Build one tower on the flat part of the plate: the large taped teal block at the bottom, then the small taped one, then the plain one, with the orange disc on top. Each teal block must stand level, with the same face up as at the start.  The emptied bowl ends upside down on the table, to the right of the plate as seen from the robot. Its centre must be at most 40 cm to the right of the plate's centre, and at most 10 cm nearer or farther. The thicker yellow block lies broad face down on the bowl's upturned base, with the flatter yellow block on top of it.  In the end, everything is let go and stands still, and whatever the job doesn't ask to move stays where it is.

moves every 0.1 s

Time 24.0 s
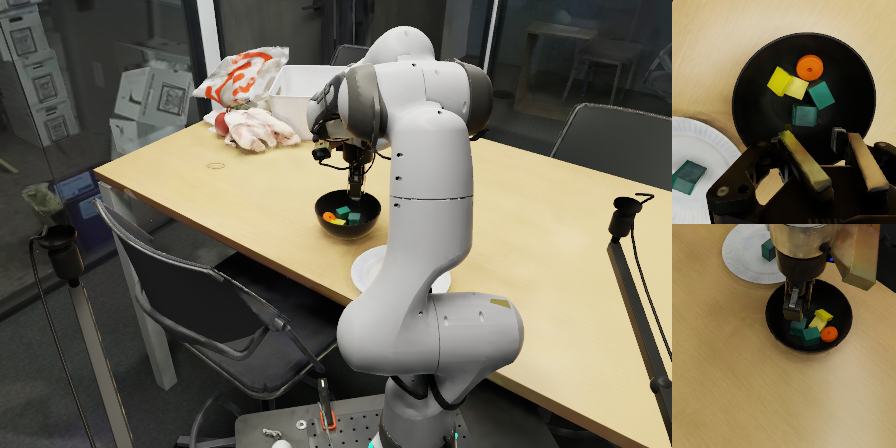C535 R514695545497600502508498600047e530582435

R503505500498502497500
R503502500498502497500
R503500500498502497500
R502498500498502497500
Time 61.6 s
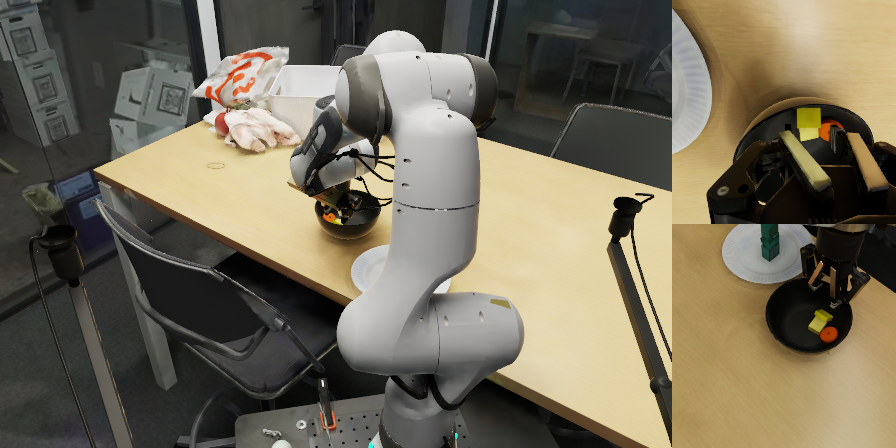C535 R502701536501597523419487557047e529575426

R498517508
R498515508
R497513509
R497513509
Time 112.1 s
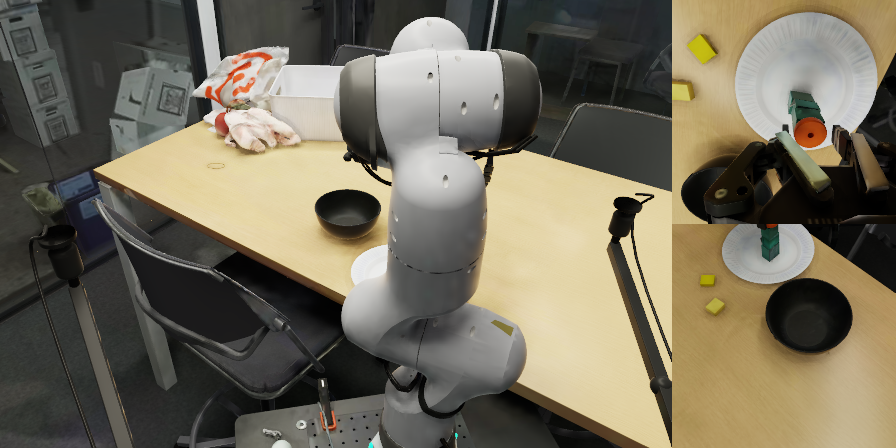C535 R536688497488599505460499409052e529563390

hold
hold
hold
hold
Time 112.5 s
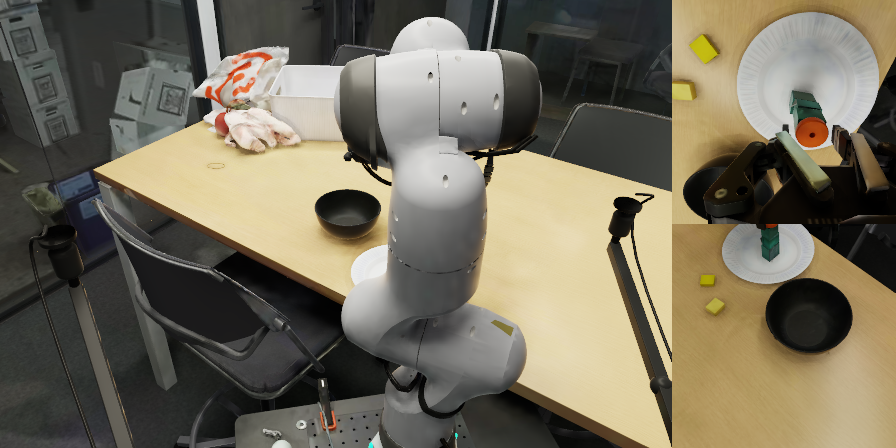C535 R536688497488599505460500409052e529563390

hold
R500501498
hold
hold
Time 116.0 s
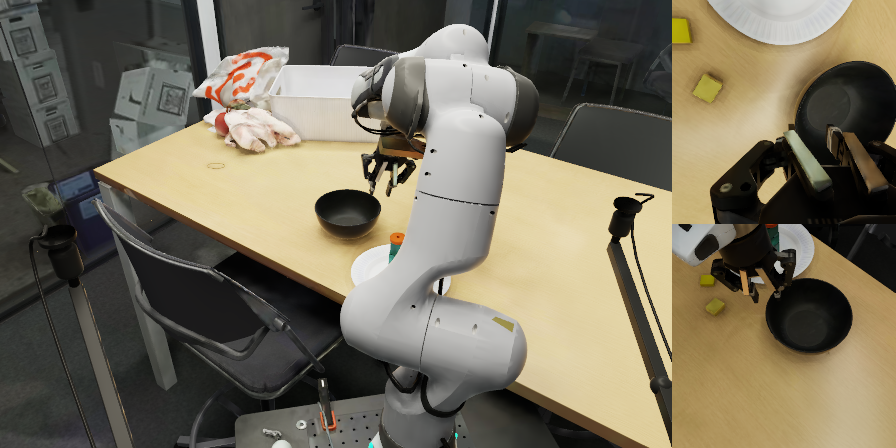C535 R529689546479598497403479487039e546582434

R509511506499503497500
R508512505499503497500
R508511505499503497500
R508509504499503497500
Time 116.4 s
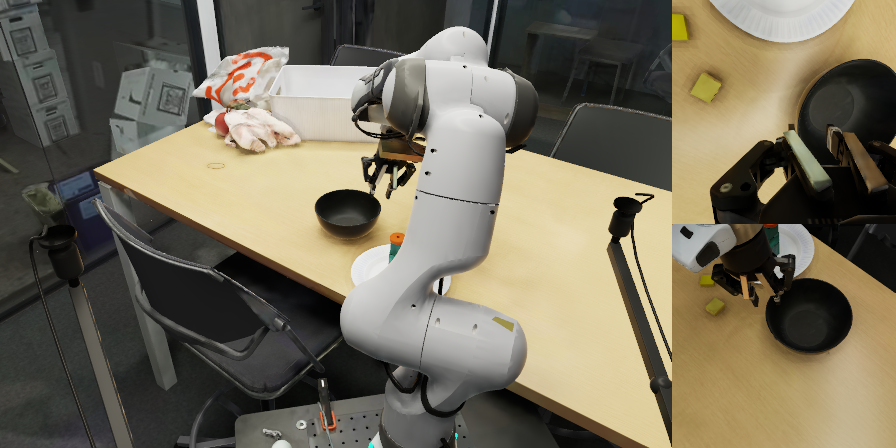C535 R529692546479598498403479487039e546582435

R508506503499503497500
R509504503499503497500
R509503503499503497500
R509503503499503497500
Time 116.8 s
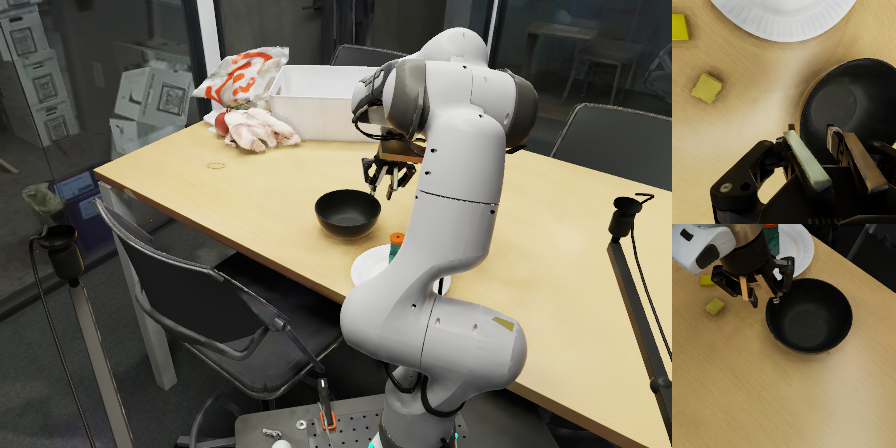C535 R530692546480598498403479488039e546583435

R507503503499502498500
R504502503
R502501503
R501500502
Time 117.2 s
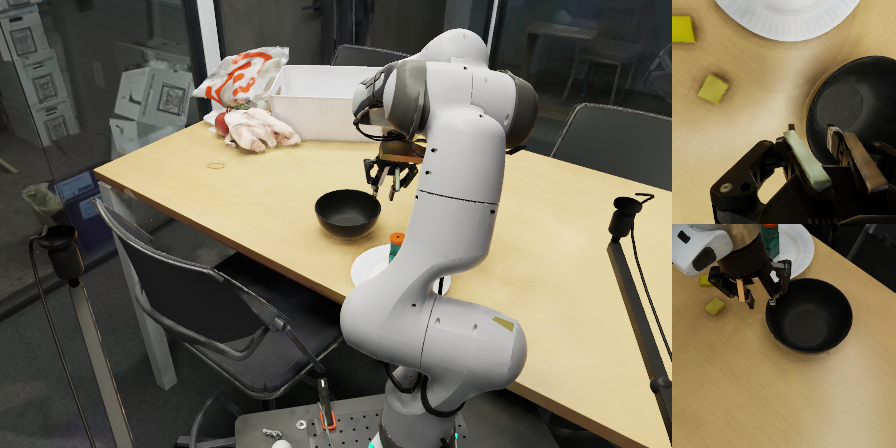C535 R531693547481598498402481490039e547583436

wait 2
R500499498
R499499498
R499499497
R499499497
R499499497
R499499497
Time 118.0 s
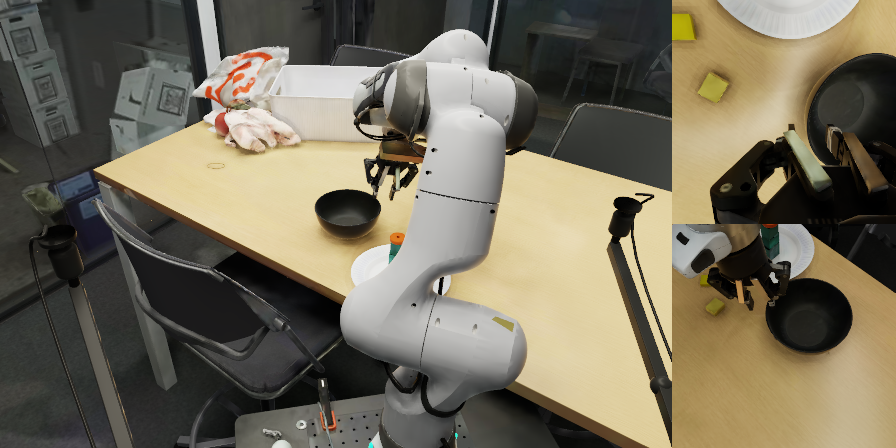C535 R531693547481598498402481490039e547584436

R499499498
R500499498
R500498499
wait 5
R499505499
R498510499
R497516499
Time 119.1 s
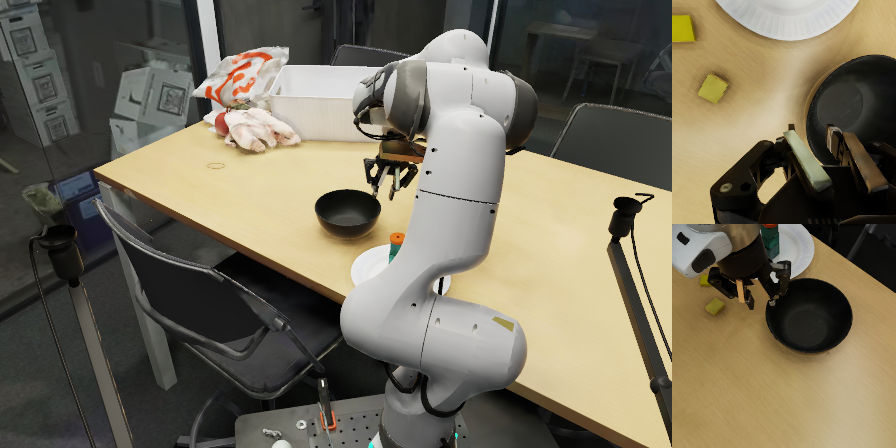C535 R531693547481598497402481490039e547584436

R496520499
R496519499
R496519501
R497518502
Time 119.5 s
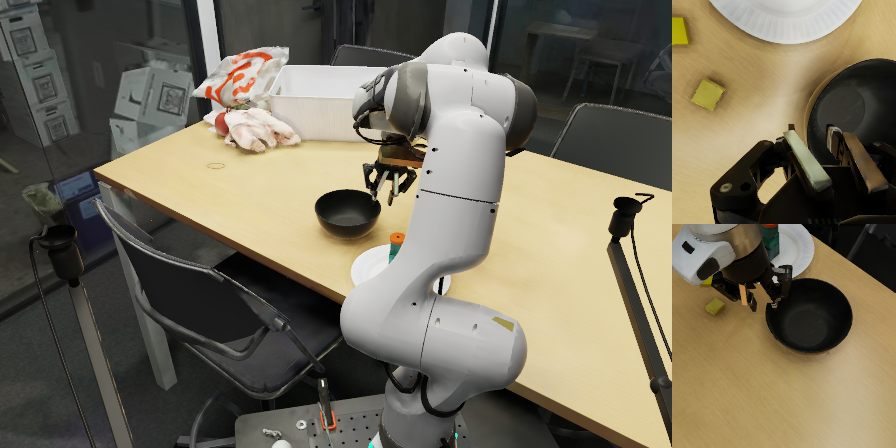C535 R530697546480598495403480490039e547585437

R497517503
R497517504
R497516504
R497516504
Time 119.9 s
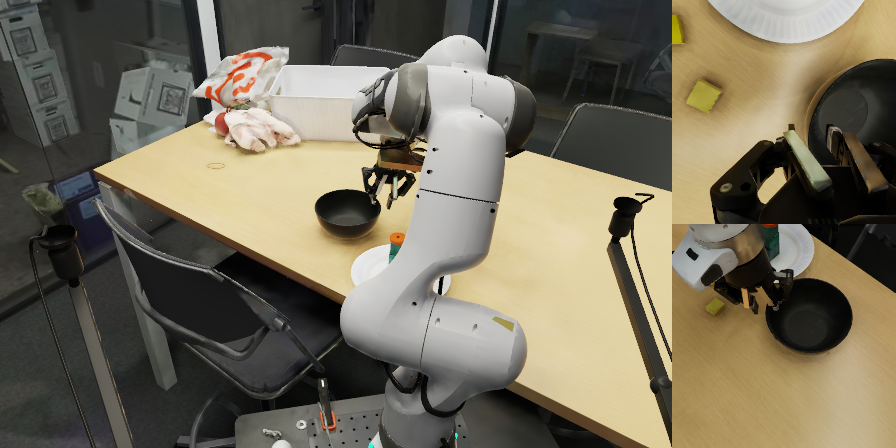C535 R530699546480598495403480490039e547586438

R498515504
R498513504
R499511504503501499500
R499509503503501499500
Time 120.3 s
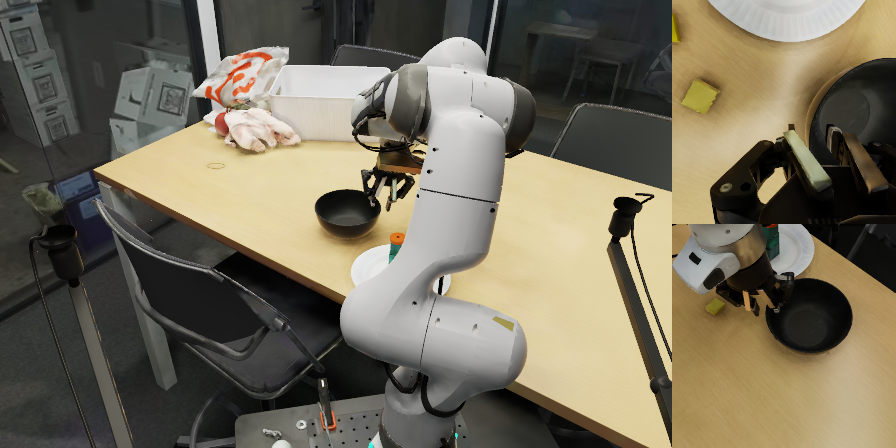C535 R529701546480598495403479489039e547586439

R499508503503501499500
R499508503503501499500
R499508503
R500507502
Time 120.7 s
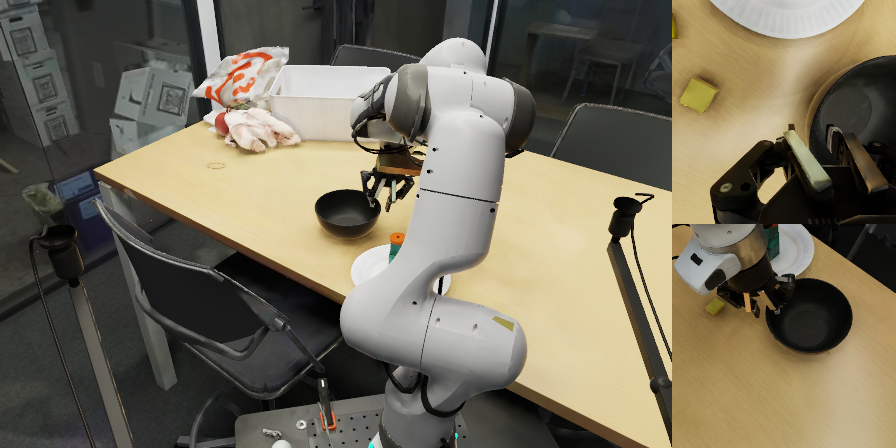C535 R529702546480598496403480489039e547586439

R500505501
R501503501
R502501501
R502500501
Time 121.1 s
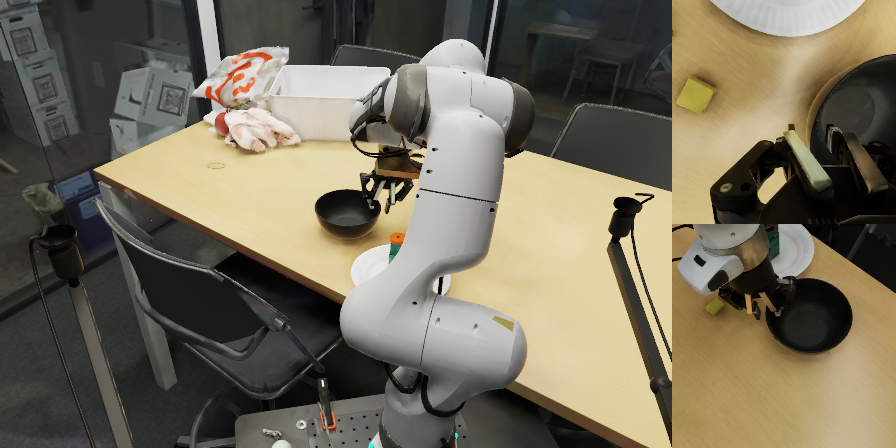C535 R529703547481598497403480490039e547586439

hold
hold
hold
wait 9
R500499500499500500460
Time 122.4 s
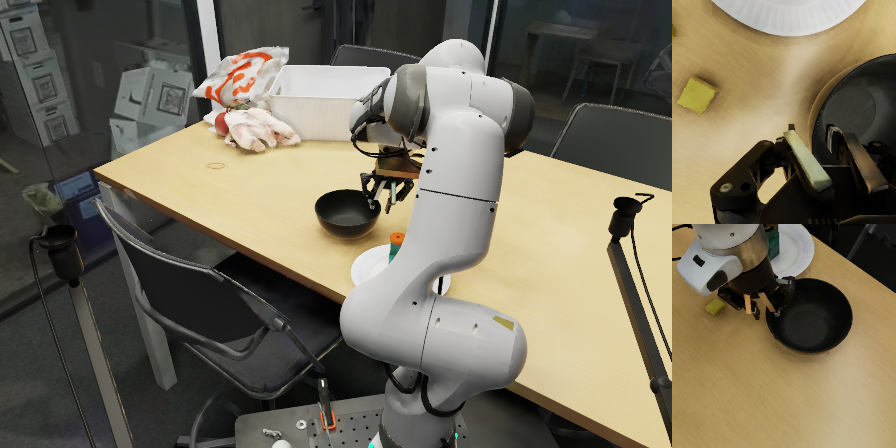C535 R529703547481598498402481490038e547586439

R500499500499500500460
R500499500499500500463
R500500499499500500474
R500500498499500500484
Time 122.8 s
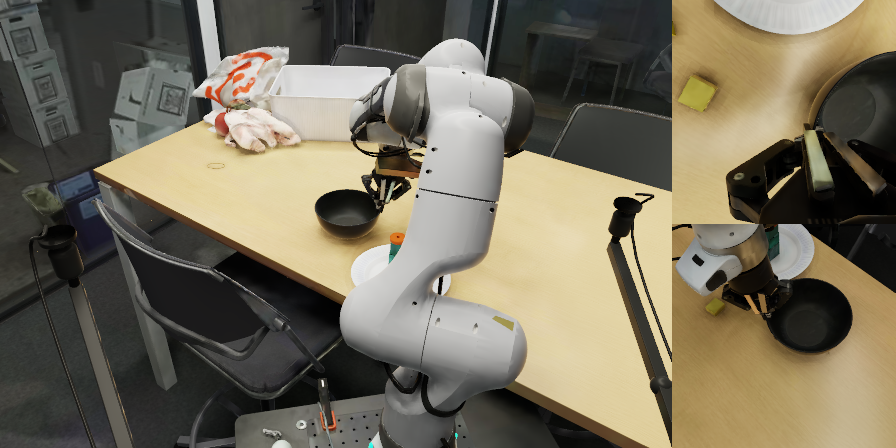C535 R529703547481598498402481490005e547586439

R500500498499500500494
hold
hold
hold
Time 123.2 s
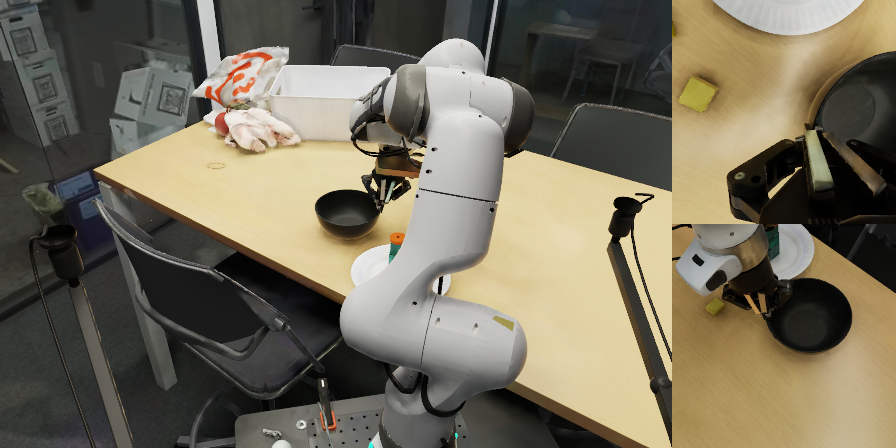C535 R529703547481598497402481490004e547586439

hold
hold
hold
hold
R500492500
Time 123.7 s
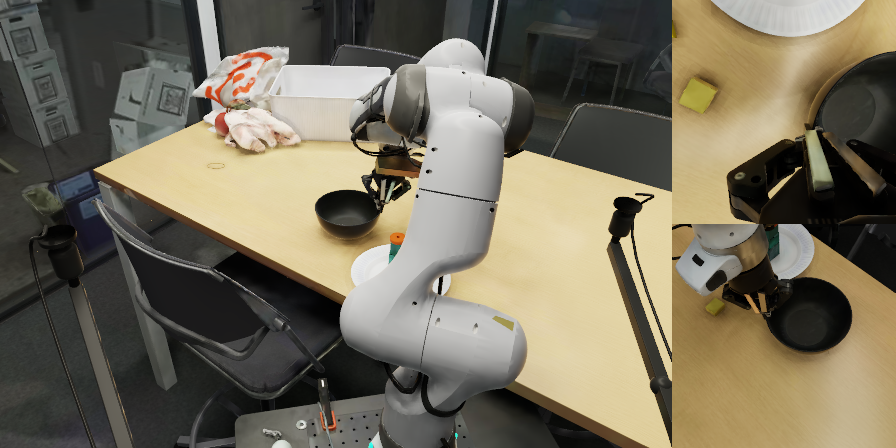C535 R529702547481598497402481490004e547586439

R501484500
R508472499502499495496
R516461498504498490496
R525457495506497483496
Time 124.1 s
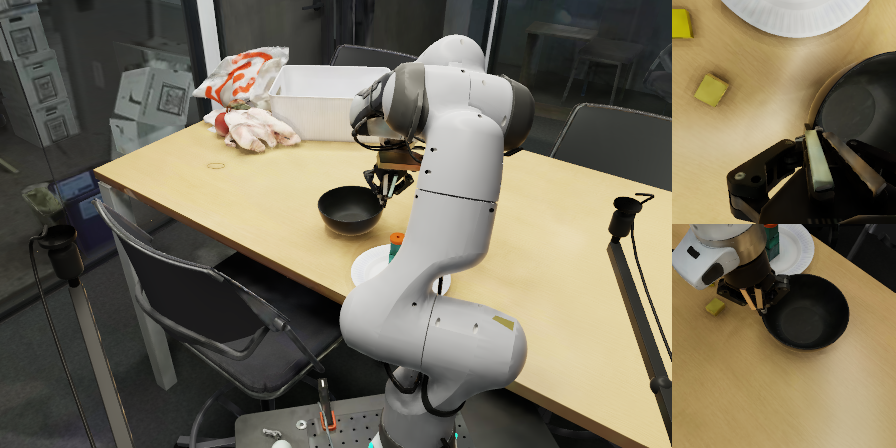C535 R532697548486599498402486488004e546585437

R530456492508497478496
R533460489509496476496
R534465485509496475496
R535468484510496475496
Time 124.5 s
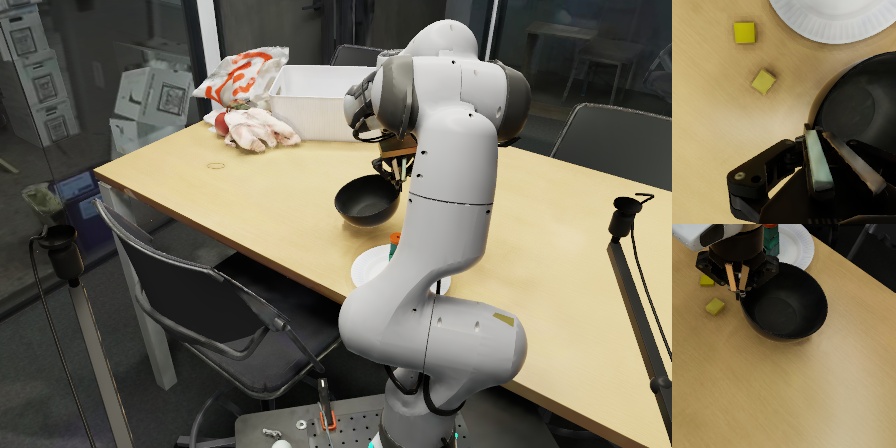C535 R543686547512599504402512485004e542579431

R535469484510496476496
R534470486511495476496
R532470486511494477496
R531471486512494477496
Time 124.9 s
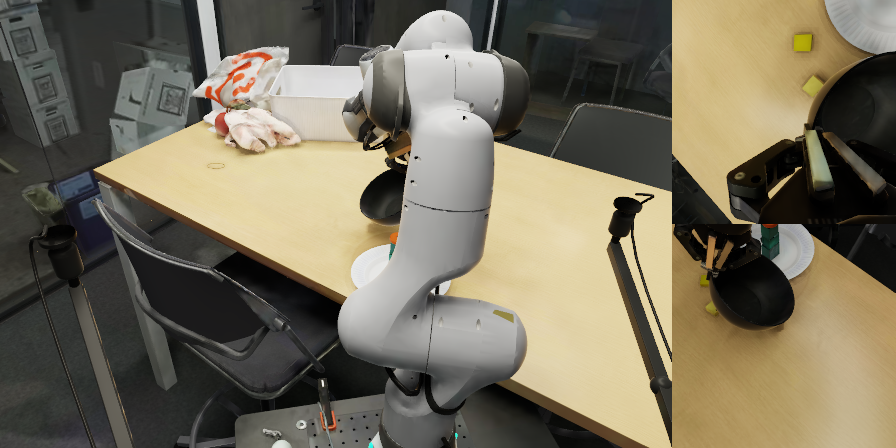C535 R556677545538592512410540483004e539574424

R531473485511493477496
R531475484511493477496
R530477482510492478496
R530480481510492478496
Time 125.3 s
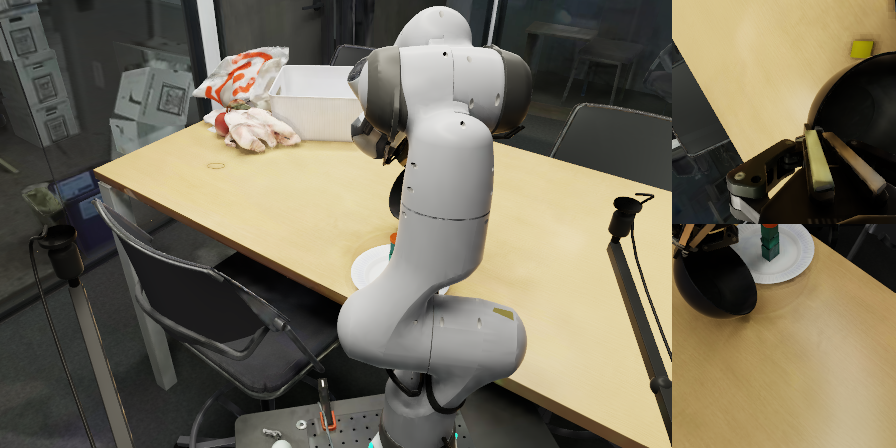C535 R568668543561576522425564485004e537571418

R530483480510492479496
R531486477509492480496
R532489474508492481496
R522493477505493486496
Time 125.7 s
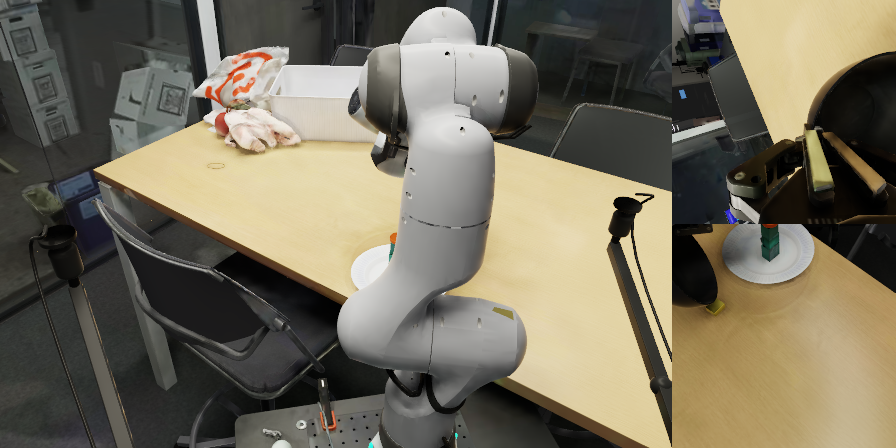C535 R581662540576557531444582488004e537569414

R523496474504494488496
R525498473504494488496
R531498470504494486496
R535501466504495485496
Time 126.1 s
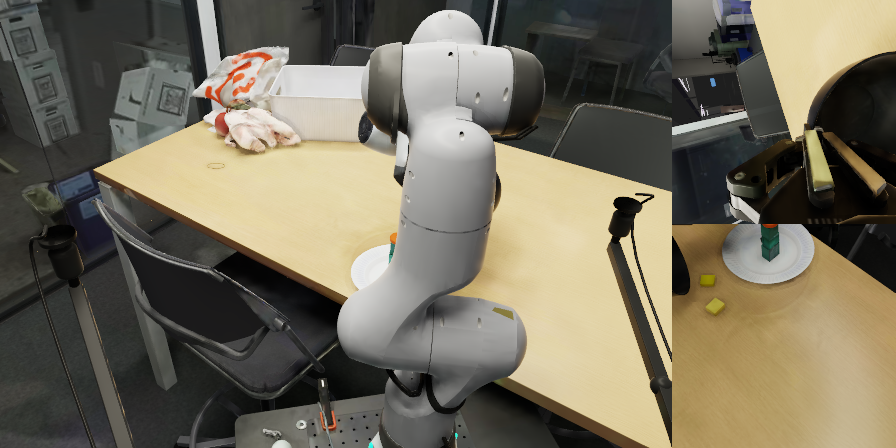C535 R591660535582543537458590491004e538568411

R536504464503495485496
R534506464503495485496
R533509464503495485496
R533510463503495485496
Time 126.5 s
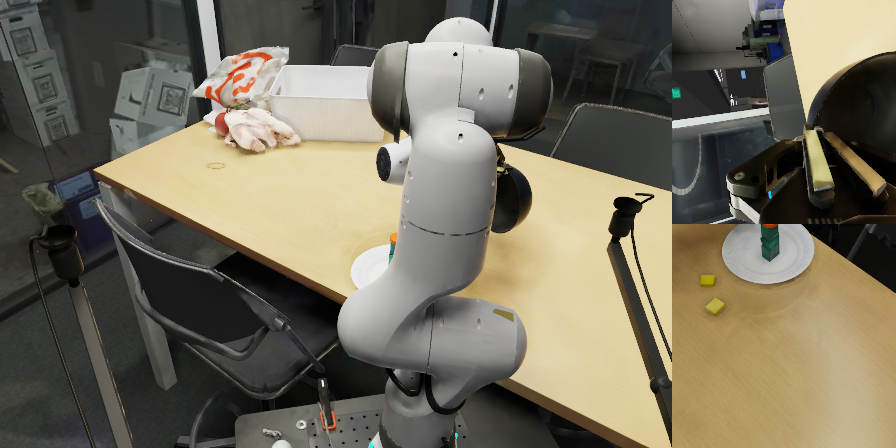C535 R604660528587525542475597495004e539567409

R532512463503495485496
R533514464503495486496
R533516465503495486496
R533518467502496486496
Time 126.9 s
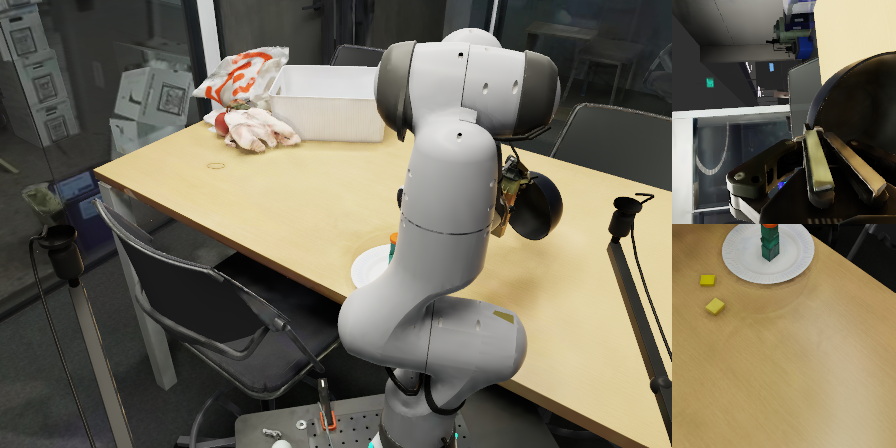C535 R616661519588507547492600500004e542568410

R530521469502496486496
R527524472501497487496
R518527477501497490496
R510529482501498493496
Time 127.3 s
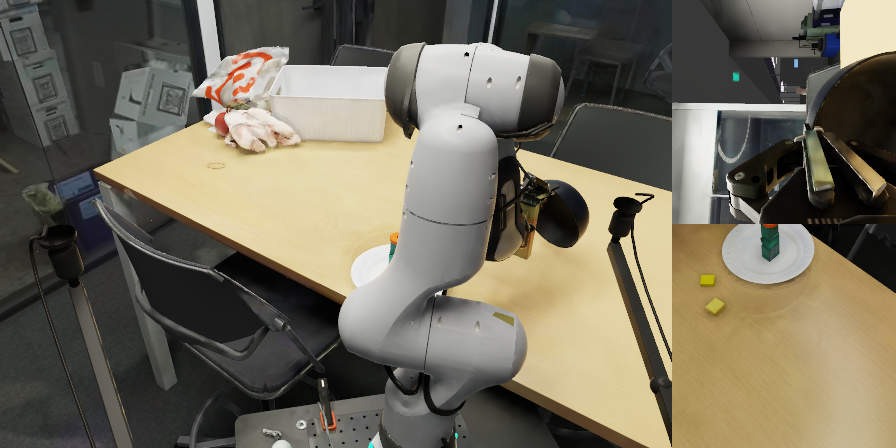C535 R624663512587492549507600504004e545570416

R501530487501499495496
R495530489501499495496
R490529489500499497496
R485528489
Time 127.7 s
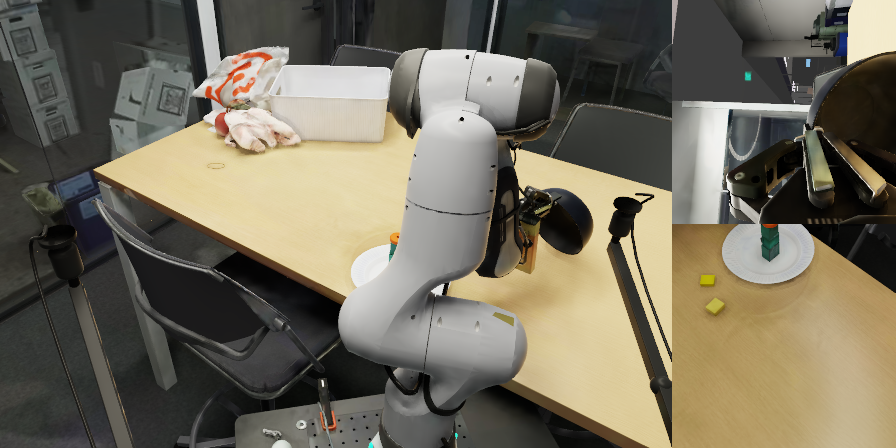C535 R625669510586485549513599508004e547574422

R481525488
R479521485
R478519482497501501496
R478519480497502502496
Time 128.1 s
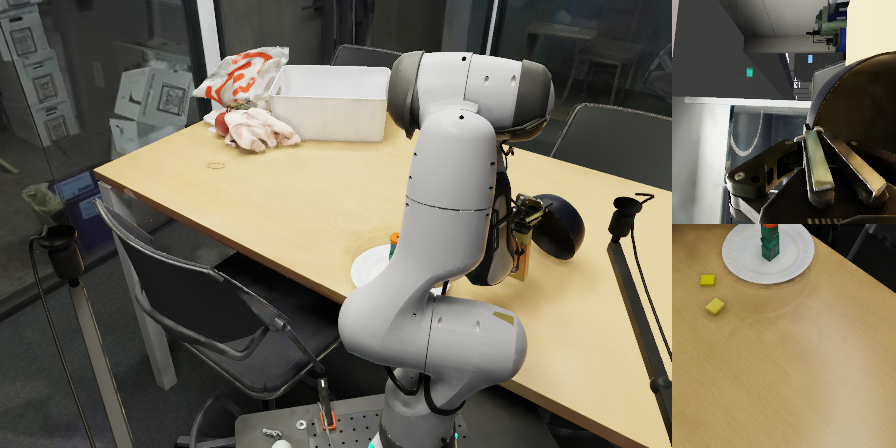C535 R621672510585484550513599508004e546576425

R478519478496502503496
R479520478496502504496
R480519477495502504514
R480521477495502506500
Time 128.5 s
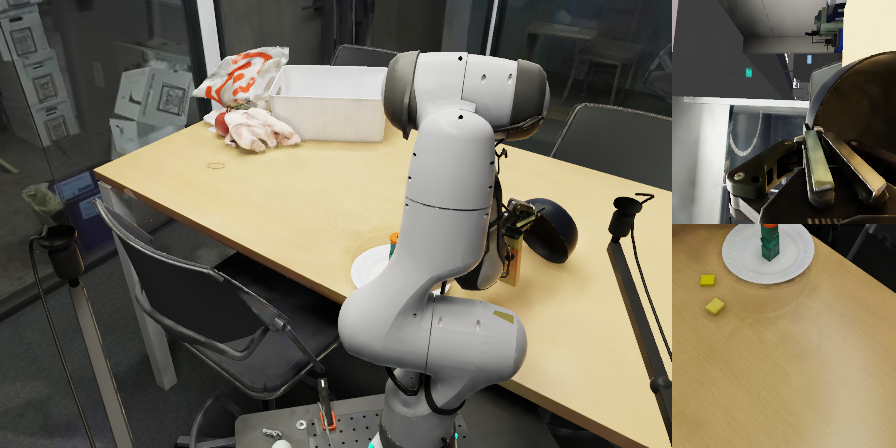C535 R616674508585485550513599508009e545576426

R478522475494502507508
R478520475494501508500
R477520475492501510507
R476522473491501512513
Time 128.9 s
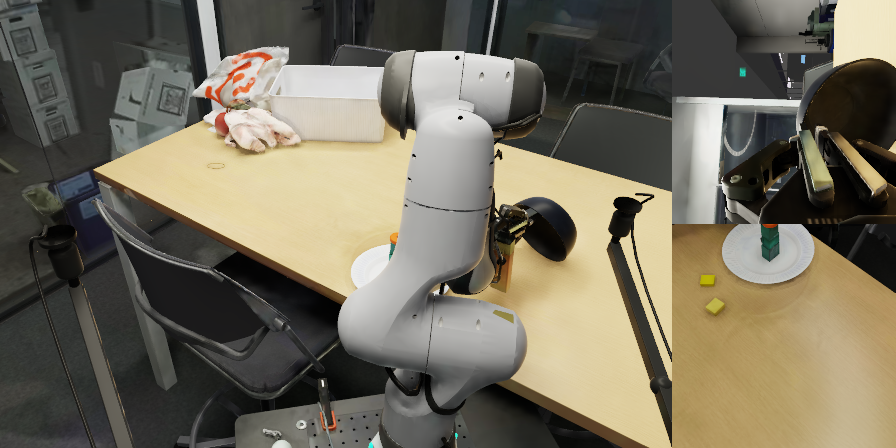C535 R612678505586490551509599505019e543575424

R476526473488502517537
R475528473486502520527
R477531475483501523540
R480533477482501524540
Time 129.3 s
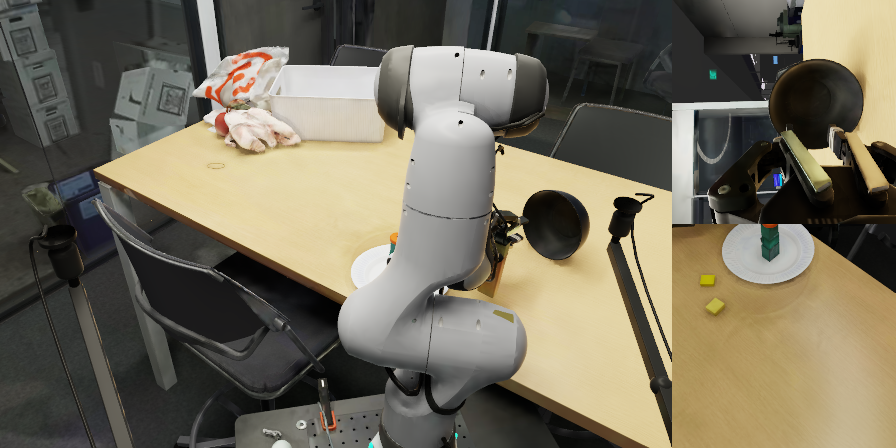C535 R607685503586509550492600497048e542571419

R485535478482501524540
R490537478482501523533
R489537477483501521524
R485536478484500520515
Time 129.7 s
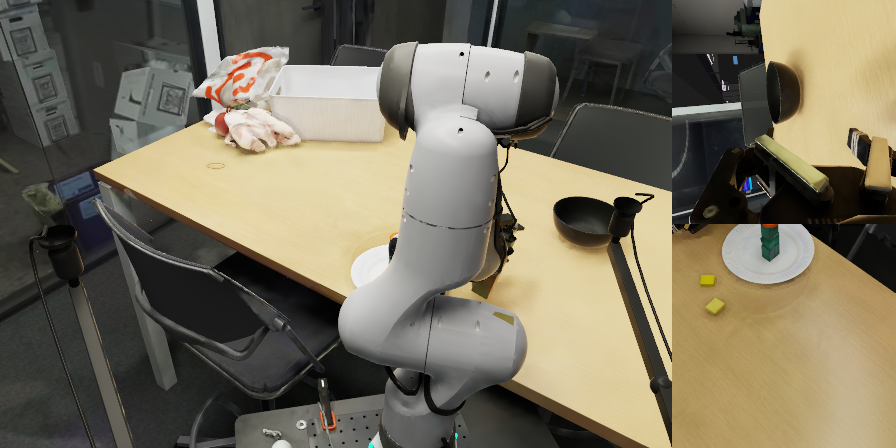C535 R604694500582532548472595485085e542569413

R480530478486500516505
R477524478488500513500
R480517481491500509500
R479513480492500507500
